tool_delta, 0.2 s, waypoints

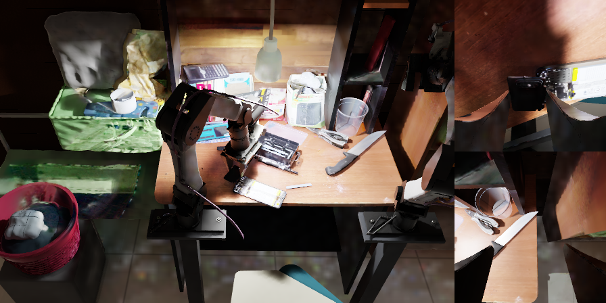R 549 718 961, -1 55 84, 100 3 0, 87. L 28 993 883, 11 99 10, 82 -3 -57, 43. Camera 1033, 0 72 70, 100 0 0

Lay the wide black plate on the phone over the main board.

R500500500 L495518496503503488495
